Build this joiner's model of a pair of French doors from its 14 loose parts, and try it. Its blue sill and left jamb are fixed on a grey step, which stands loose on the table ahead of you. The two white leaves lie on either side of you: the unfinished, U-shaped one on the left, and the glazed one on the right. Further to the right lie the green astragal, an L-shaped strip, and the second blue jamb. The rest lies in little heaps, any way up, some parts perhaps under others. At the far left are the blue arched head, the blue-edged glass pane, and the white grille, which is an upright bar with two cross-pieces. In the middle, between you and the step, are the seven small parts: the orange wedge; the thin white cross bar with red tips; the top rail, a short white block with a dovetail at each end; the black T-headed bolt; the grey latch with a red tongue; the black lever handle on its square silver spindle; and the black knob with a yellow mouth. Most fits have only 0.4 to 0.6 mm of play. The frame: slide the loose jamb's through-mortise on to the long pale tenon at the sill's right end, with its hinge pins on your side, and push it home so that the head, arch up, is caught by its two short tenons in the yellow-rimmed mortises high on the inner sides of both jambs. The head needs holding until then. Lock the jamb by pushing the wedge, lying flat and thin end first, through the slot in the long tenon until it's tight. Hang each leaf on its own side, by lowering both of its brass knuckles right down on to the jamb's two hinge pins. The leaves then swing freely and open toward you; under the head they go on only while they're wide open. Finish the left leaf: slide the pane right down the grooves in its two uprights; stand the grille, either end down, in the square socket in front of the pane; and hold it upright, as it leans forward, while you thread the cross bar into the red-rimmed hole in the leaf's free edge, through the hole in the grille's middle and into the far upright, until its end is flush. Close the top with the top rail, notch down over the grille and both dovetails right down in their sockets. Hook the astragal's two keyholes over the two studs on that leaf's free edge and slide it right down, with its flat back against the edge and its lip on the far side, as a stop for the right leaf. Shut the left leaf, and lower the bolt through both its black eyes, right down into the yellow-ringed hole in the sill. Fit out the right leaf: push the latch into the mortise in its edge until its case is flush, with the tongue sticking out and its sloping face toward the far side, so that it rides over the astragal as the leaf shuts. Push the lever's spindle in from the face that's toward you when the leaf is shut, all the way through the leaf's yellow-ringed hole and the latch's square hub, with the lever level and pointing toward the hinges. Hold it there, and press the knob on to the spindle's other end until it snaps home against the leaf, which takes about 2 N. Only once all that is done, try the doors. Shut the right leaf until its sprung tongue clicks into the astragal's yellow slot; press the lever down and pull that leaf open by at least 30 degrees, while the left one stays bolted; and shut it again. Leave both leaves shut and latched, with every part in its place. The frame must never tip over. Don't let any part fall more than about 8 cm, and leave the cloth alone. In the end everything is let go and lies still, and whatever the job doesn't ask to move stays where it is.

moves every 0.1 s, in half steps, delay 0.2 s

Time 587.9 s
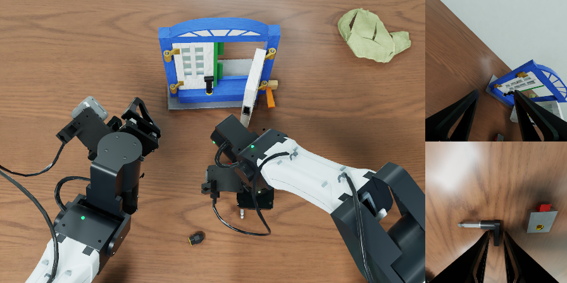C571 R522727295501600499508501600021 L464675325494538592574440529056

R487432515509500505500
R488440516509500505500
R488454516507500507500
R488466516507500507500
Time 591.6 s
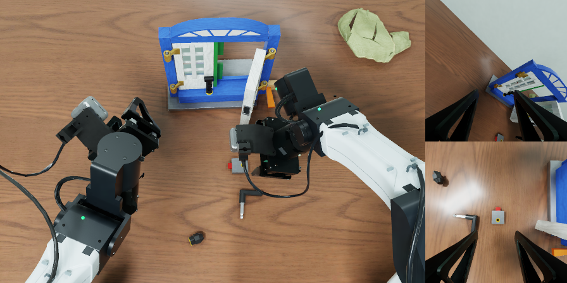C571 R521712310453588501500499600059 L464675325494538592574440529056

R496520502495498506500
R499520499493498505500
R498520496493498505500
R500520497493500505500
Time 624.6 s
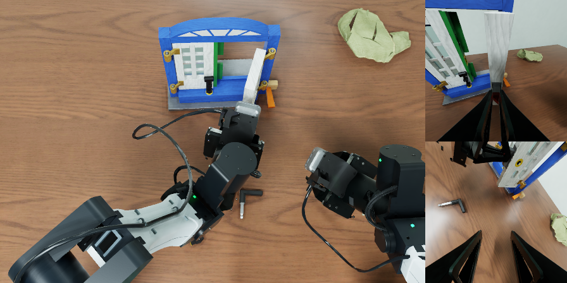C571 R548700302453566558553468579045 L518692330530530591595500469010

hold
L500500500503500500520
L500500500503500500520
L500500500501500499515
L499504499
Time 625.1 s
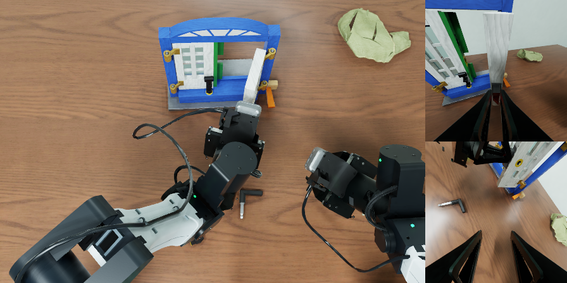C571 R548700302453566558553468579045 L518692330530529591595500469021

L499504499
L499504499
L496504486
L496506475
L494508468
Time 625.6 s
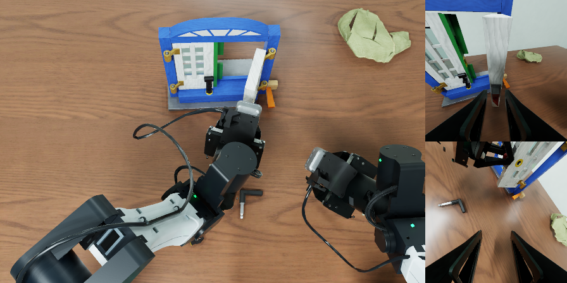C571 R548700302453566558553468579045 L519692330530528591595500469028

L491510465
L493504466
L493496466
L493492472
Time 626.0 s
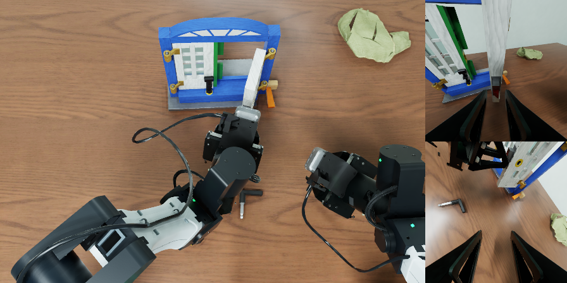C571 R548700302453566558553468579045 L518694328530530591595501468028

L493490472500498497500
L492490474
L490492472
L492496476
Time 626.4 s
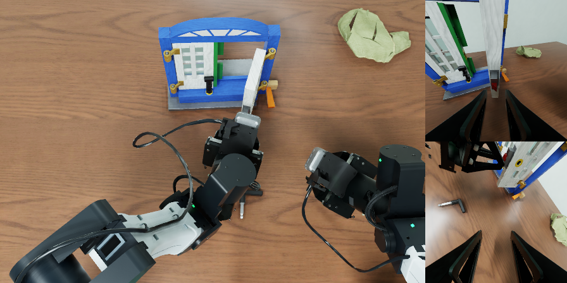C571 R548700302453566558553468579045 L518694326530530590595501468028

L492498479
L492496482
L492496482
L494496483
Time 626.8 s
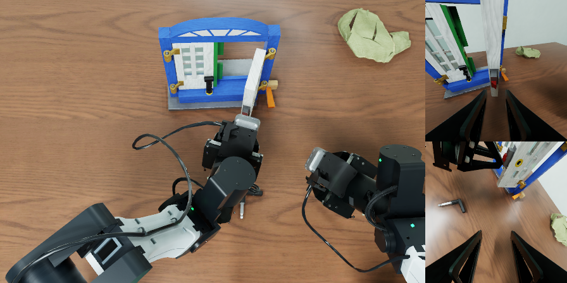C571 R548700302453566558553468579045 L518694324531530590595501468028

L494496483
L495496487
L495498493
L497500497
hold
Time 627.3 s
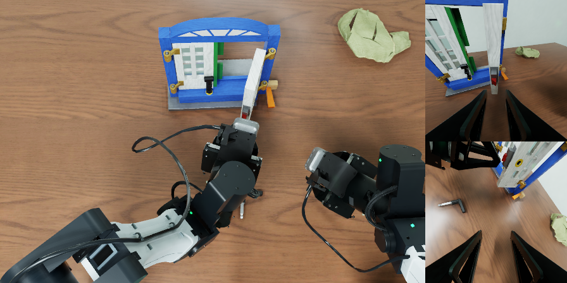C571 R548700302453566558553468579045 L517694323530529591595500468028

hold
hold
L502500504500500500472
L502500510500498500472
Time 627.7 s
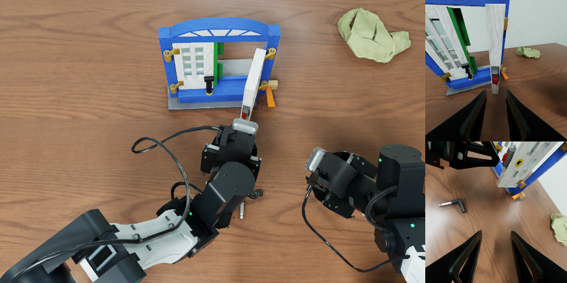C571 R548700302453566558553468579045 L517694322530530591595500469028

L502500513501498501491
L502500513
L503500511
L505500513
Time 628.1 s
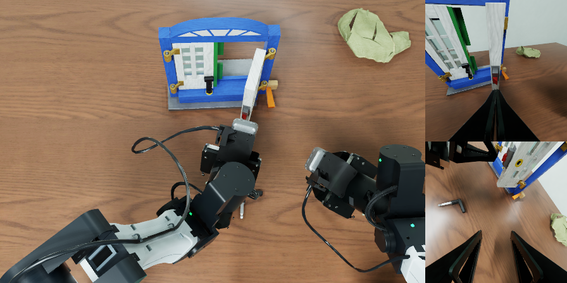C571 R548700302453566558553468579045 L516694322529530591595500469000

L505500515
L505500515
L508498512
L508498512
L508496512
L506498511
L503496508
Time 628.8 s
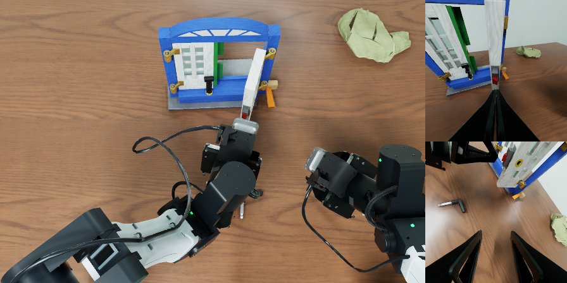C571 R548700302453566558553468579045 L517694323529530591595500469000

L500498506
L499498504
hold
hold
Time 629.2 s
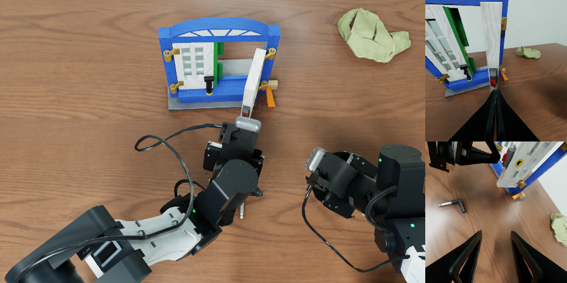C571 R548700302453566558553468579045 L518694324529529591595500469000

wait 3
L501500501
L502500504
L503500508
L505500510
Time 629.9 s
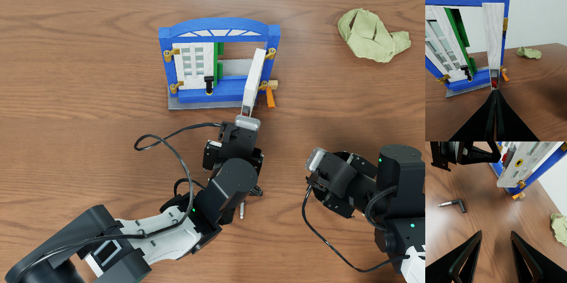C571 R548700302453566558553468579045 L517694324529529591595501470000

L505500510
L506500508
L508500510
L508500510499504499500
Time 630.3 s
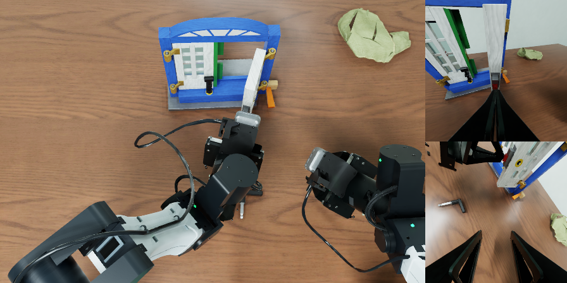C571 R548700302453566558553468579045 L518693326528529592596501470000

L508502510
L506502508
L506502505
L504502504
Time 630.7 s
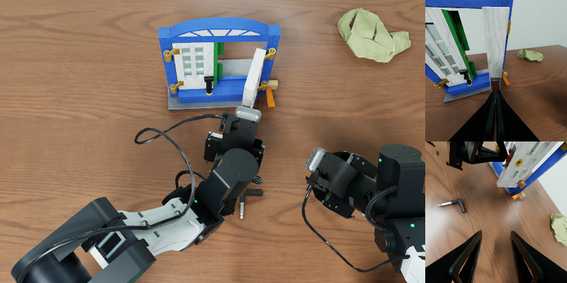C571 R548700302453566558553468579045 L518693328528529592596500470000

L506502503
L504502501
L503502500
hold
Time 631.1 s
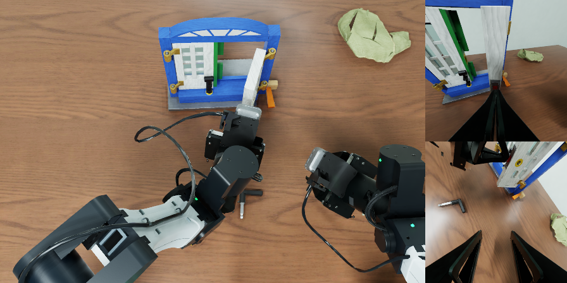C571 R548700302453566558553468579045 L518693329529529591595500470000

hold
hold
hold
hold
hold
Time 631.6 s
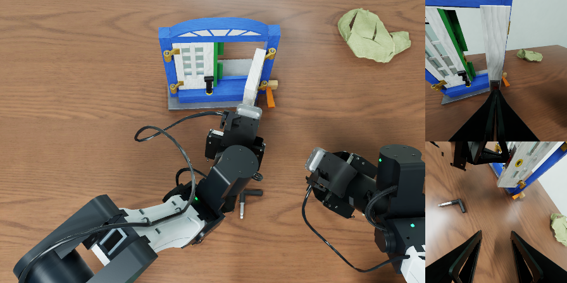C571 R548700302453566558553468579045 L519693329529529591595500469000

hold
L496500486
L496500475
L494502468
L490504464
L487502461
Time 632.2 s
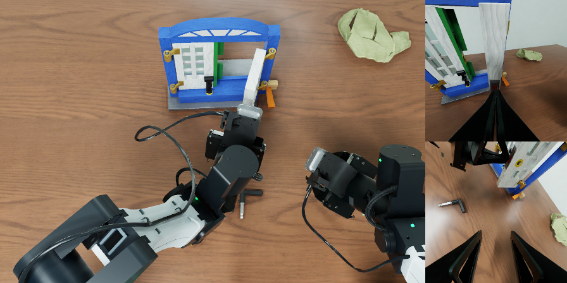C571 R548700302453566558553468579045 L519693329530529591595500469000

L485498462
L486496468
L487496469
L486498468
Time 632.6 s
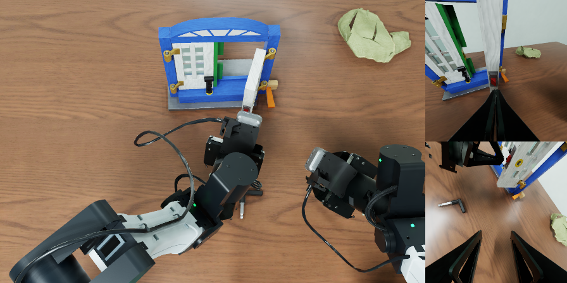C571 R548700302453566558553468579045 L518694326530530590595501468000

L487498467501496496500
L489496471501496496500
L490494478501496496500
L489492482501496496500
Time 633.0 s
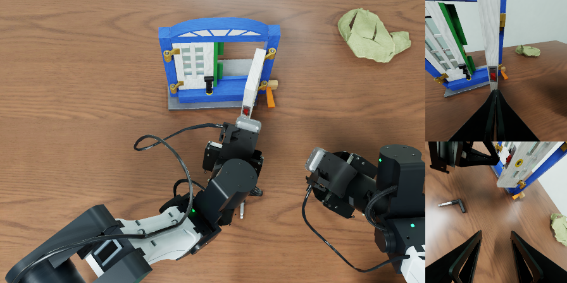C571 R548700302453566558553468579045 L518695323530531590595502468000

L489494482501496496500
L489494482
L489496482
L492496488
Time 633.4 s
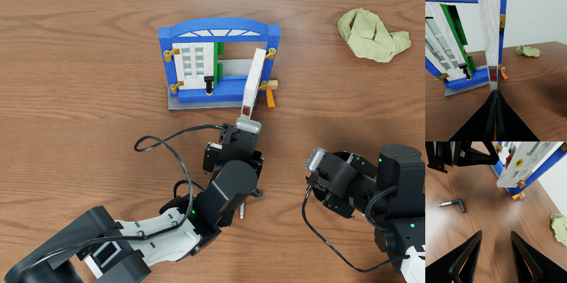C571 R548700302453566558553468579045 L518694323530530590595501468000

L494498492
L497500494
hold
hold
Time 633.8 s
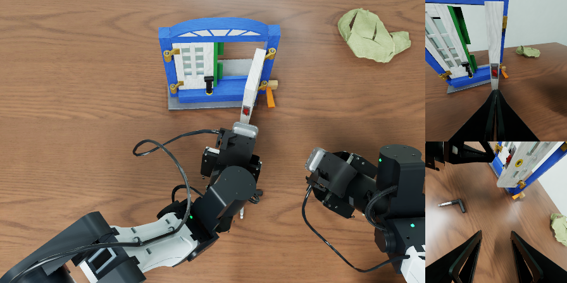C571 R548700302453566558553468579045 L516694321529530591595500469000

hold
hold
R506514487494504500500 L510490501497502497534
R514530475489508501500 L520480502493504496534
R523528475487514502500 L522484493486508498520
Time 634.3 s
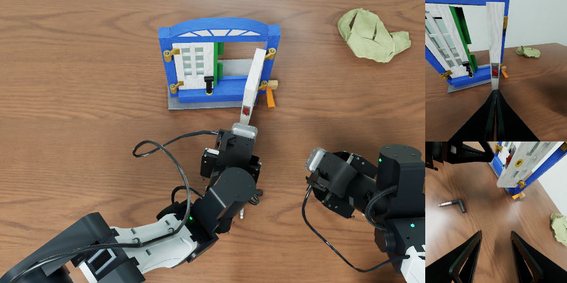C571 R548700302453566558553468579045 L516694321529530591595500470007

R530526476487520505500 L528482490480510495500
R532518480489522506500 L529488483473512494500
R533516481489524506500 L530492479469510493500
R533518481489524506500 L533496473463510493500
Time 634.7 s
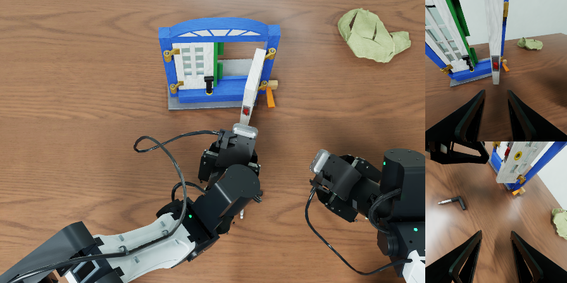C571 R551701301456567559557470577045 L515696318528541587595502469034

R533518481487524505500 L534500469460508493500
R535516483487524505500 L534510469457506494500
R536512484490526505500 L533522470455504497500
R538502491493526505500 L531522469455500497500
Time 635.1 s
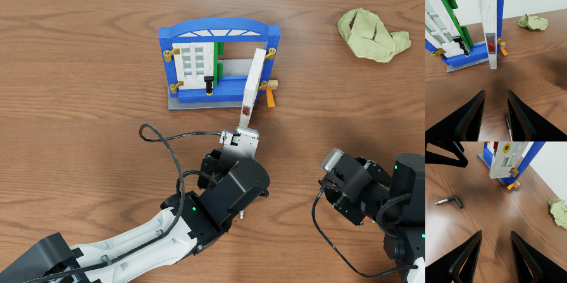C571 R555701300460568562566474571045 L515701312526564573594500467034

R537494495496526504500 L531522469453498498500
R538492497496524504500 L528524469452494500500
R537484501499524504500 L528522469452492500500
R537484501497524503500 L527522470453490501500
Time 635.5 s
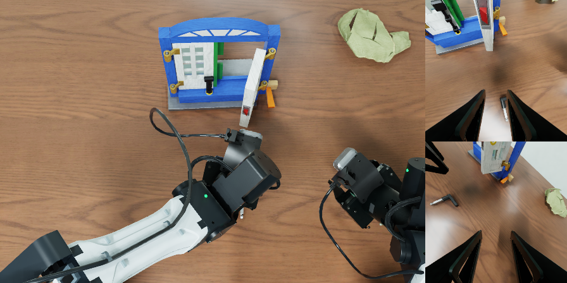C571 R559700299465568564573477565045 L515705306521579558595497468034

R537484501499524504500 L526522472455486502500
R541484499499528504500 L520522472455484502500
R544486496496528504500 L517522469456484504500
R551484495495532506500 L514522470459484503500
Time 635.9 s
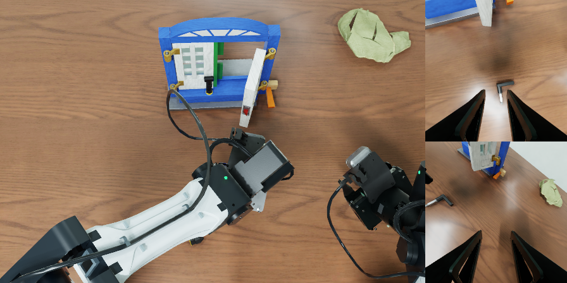C571 R564699298470569566579480557045 L516709301513592538597497475034

R558482496495536506500 L514520470462484503500
R544484499499528504500 L515514481473486500500
R540486498497526503500 L515510487476488500500
R538488497496526504500 L514510488479490502500
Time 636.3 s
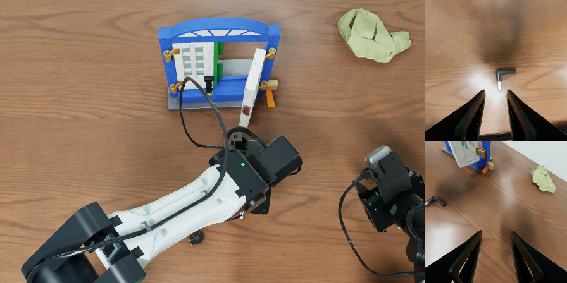C571 R571698297478570567588484546045 L516712295506598521598498482034

R541486497497526503500 L514512488480490501500
R538486497497524503500 L512512489483492501500
R530490497497520503500 L510508492485492502500
R527490497499518501500 L510508495486494501500
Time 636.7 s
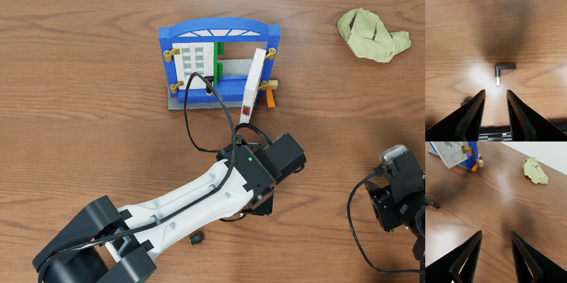C571 R576698297483571568592487536045 L516713293504599513599498487034

R527490497499518501500 L511508497487494502500
R530490497499518501500 L510510495487494502500
R530488497499518501500 L510510498487494502500
R523490499497516500500 L510508498489496501500
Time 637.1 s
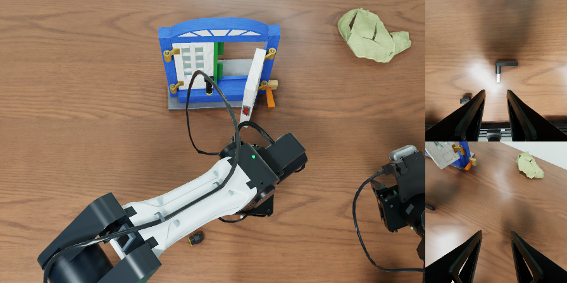C571 R579697296487572568595489530045 L516713291502600509599499489034

R515492498497512500500 L510508501489496501500
R511494499497508500500 L510506501492496500500
R510494498499506501500 L510506504493498499500
R510494501500506500500 L509506502493498499500
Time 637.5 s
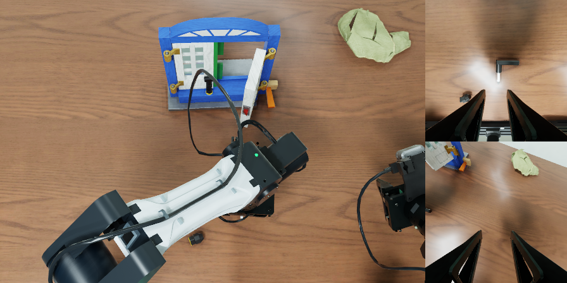C571 R581697296489573568596490526045 L516713291500600507600500490034

R508494500 L507506501494498500500
R507494501 L504504501
R506496500
R506498500
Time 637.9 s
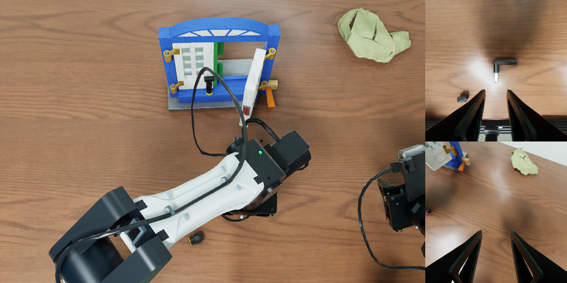C571 R581696296490573568596490525045 L517714290500600504600500491034

R503500500
hold
hold
hold
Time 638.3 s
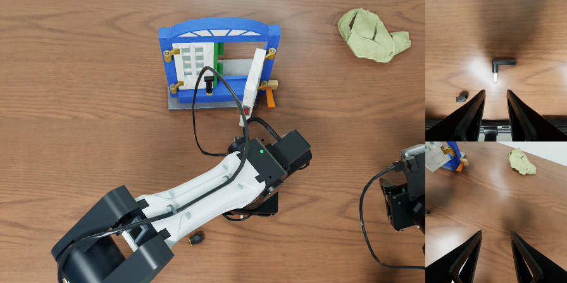C571 R582696296491573568597490523045 L517714291500600504600500491034

L491512498499500501500
L485522492497500503500
L482526490496500504500
L485532489
L490534493497502503500
L493530493
L490528493
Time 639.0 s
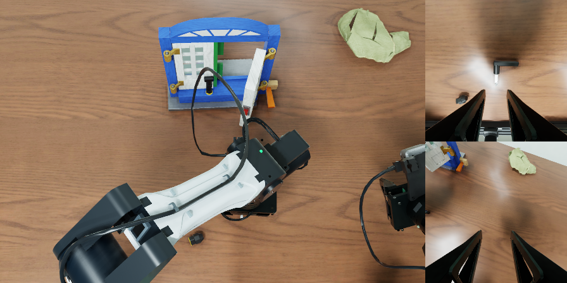C571 R582696296491573568597490523045 L517716291500600503600500492034

L490528493499502501500
L490528493
L487528491
L485530489
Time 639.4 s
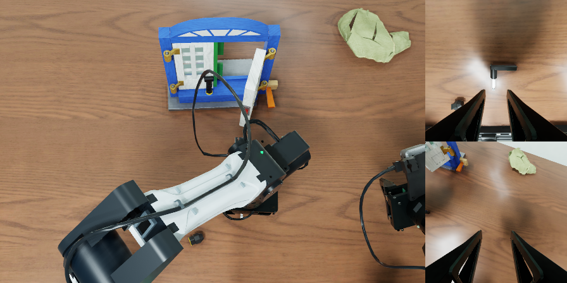C571 R582696296491573568597490523045 L518718292501600504600499492034

L485526489496504504500
L484522488496504504500
L485516489
L485514489
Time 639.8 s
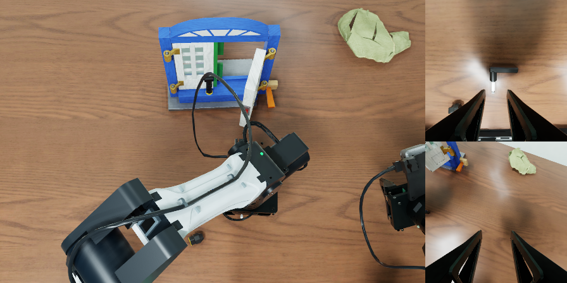C571 R582696296491573568597490523045 L518720292501600504600499492034

L485514489
L485514489
L491510492
L496506496
hold
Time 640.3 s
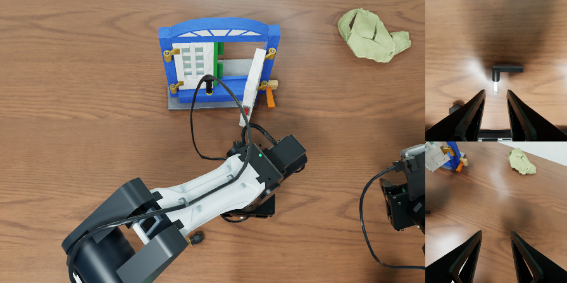C571 R582696296491573568597490523045 L517722291500600503600500491034

hold
hold
hold
hold
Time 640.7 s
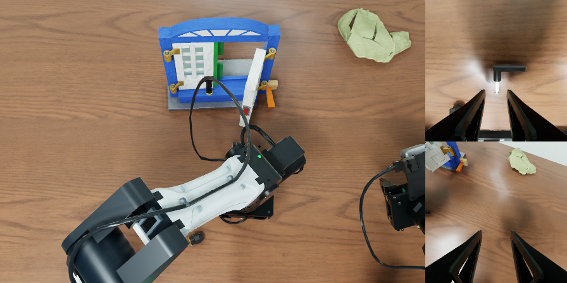C571 R582696296491573568597490523045 L516722290500600503600501490034

L500504500
L501508499
L501512499
L500516497
L500520497
L498520496
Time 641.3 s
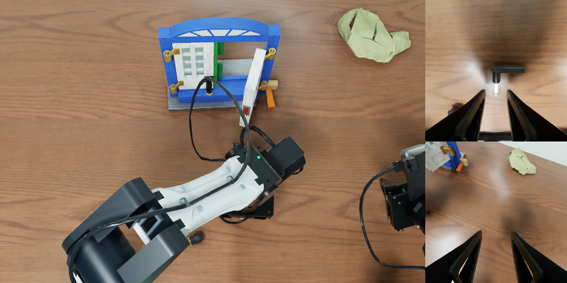C571 R582696296491573568597490523045 L517723291501600503600500490034

L498518496
L498514496
L500510497
L500506497
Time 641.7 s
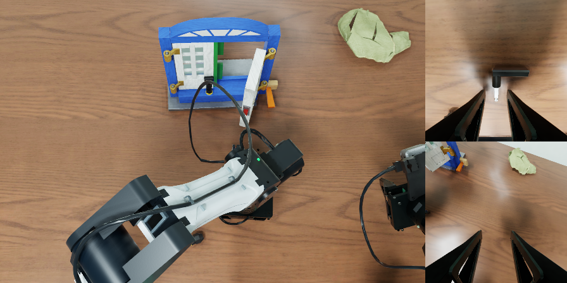C571 R582696296491573568597490523045 L517726291500600503600500490034

L500504497
L500504497
L500504497
L500504497
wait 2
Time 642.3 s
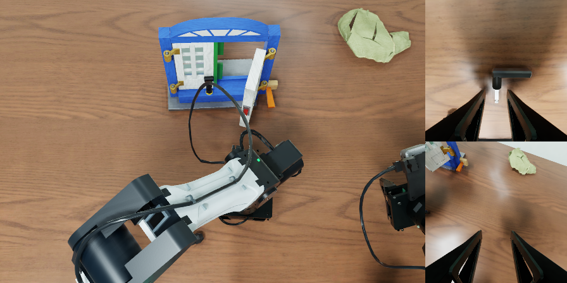C571 R582696296491573568597490523045 L516727290500600503600500490034

hold
hold
R483500504496498510516 L501500499500498500467
R465500509495498520516 L501500499500498500467
R460502512493500531508 L512472508504498496488
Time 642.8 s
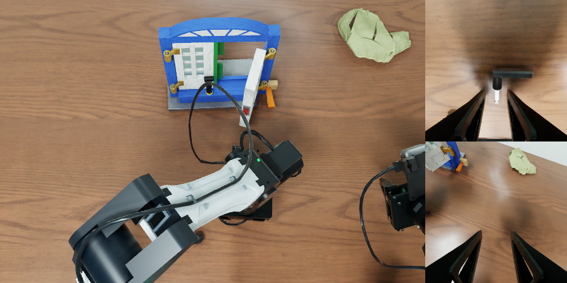C571 R582696296491573568597490523049 L516727290500600503600500490023

R457504512489504539500 L522446517509500490500
R461502510491504537500 L531430523511500485500
R457500512489506542500 L531416525512500484500
R453502514485506546500 L528406526512500484497
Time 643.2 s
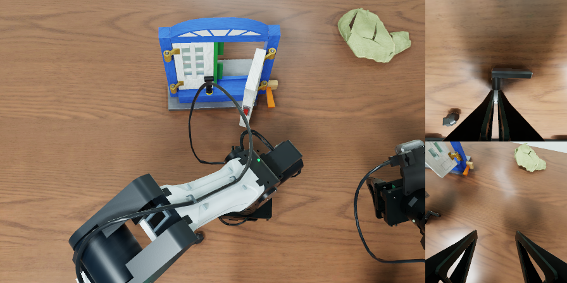C571 R577697298483574565597503523061 L516727290499600502600501491005

R446502515481508550500 L511424515509504487497
R444502517480508552500 L499446504509508490497
R444500517480510552500 L495458506511514488497
R446500515477510552500 L490466505511518488497
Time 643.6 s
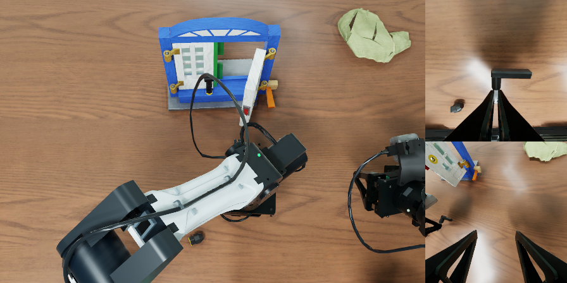C571 R571698300469574560595524519061 L518719291503600505599498490005

R446498515476510551500 L493470510513520485497
R446498515474510549500 L495468514515522484497
R446498515471510550500 L494466516516524482497
R446498515470510548500 L494466516516526482497
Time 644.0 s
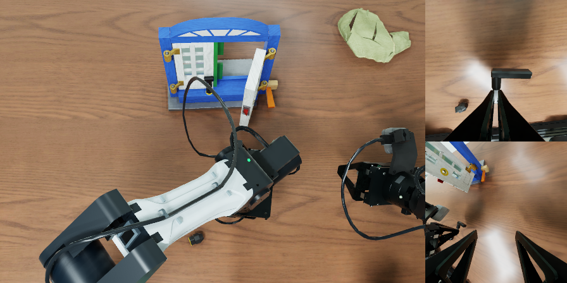C571 R564699302455573552588547510061 L516717291507599508598494483005

R447498517468510547500 L492466515519528482497
R447498517467510546500 L494466513520530483497
R447498517465510544500 L492466515523534483497
R447498514464510543500 L491466516526536483497
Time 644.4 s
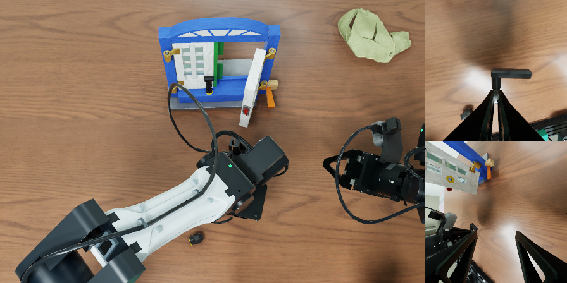C571 R557700305442569543575565496061 L515716292516598514595488471005

R448498512462510542500 L488466516529538483497
R448498512461510540500 L488464513530540484497
R448498512459510539500 L488464513535540486497
R448498512458510537500 L488464516538542485497
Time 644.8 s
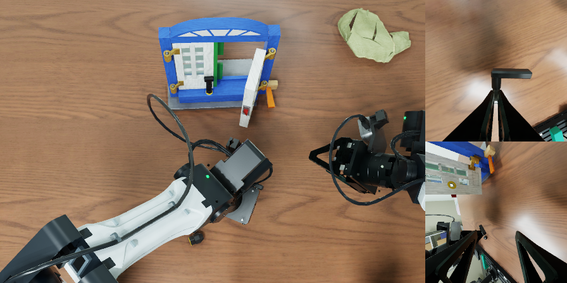C571 R550701307431565533561576479061 L514714294528594522588485455005

R450500511456510536500 L487466515539542487497
R450500511455508535500 L487466515541542491497
R455500511454508533500 L486468512542540492497
R458498511455508532500 L488466513544540494497
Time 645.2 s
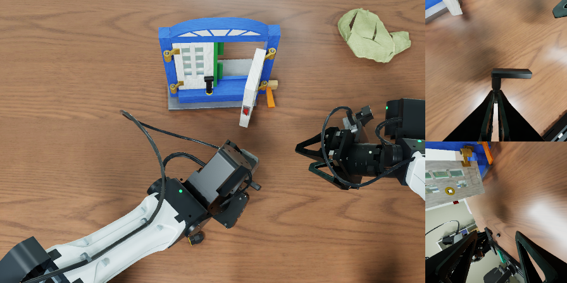C571 R543702310423559524548579461061 L512711295540586531576488437005

R461500508456508528500 L487468515545538495497
R463500505457508526500 L489468515547536496497
R468500503460508523500 L494486522544536502497
R472500504463506523500 L497502527541534505497
